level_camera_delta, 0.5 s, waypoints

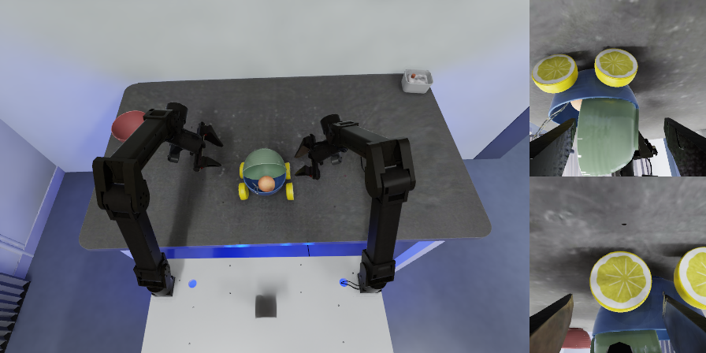R 94 855 550, -66 75 2, -3 0 -100, 69. L -167 779 546, 67 74 7, 2 -10 99, 69. Camera 920, -2 86 51, 100 2 0

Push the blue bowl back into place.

R545420497500499501501 L500501501500500501501
